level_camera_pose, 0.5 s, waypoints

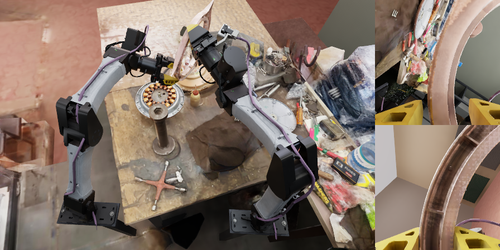R 19 434 573, -56 -28 78, 11 91 40, 22. L -24 611 566, 94 33 -4, 31 -82 49, 37. Camera 874, 2 87 50, 100 -2 0
R505608393444472578511591540022 L494653391594533496531418549037

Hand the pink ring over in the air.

R505608393444472578511591540000 L494655392594534496531419550038
